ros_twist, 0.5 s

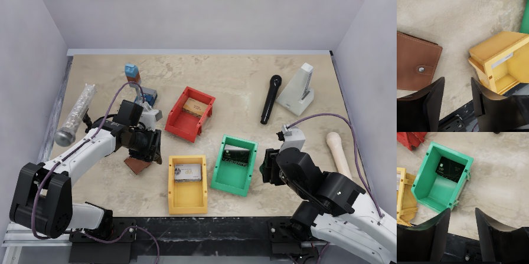R 157 -199 158, 73 24 -65, 18 -97 -15, 43. L 219 157 77, 20 -44 -87, -33 -87 36, 42. Camera -163 15 958, 48 0 -88, 0 -100 0

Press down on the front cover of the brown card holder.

right_twist: {linear: {x: 0.020, y: 0.273, z: 0.056}, angular: {x: -0.35, y: -0.18, z: 0.46}}
right_gripper: {position: 0.000}
left_twist: {linear: {x: 0.123, y: 0.132, z: -0.014}, angular: {x: 0.34, y: -0.16, z: -0.64}}
left_gripper: {position: 0.070}
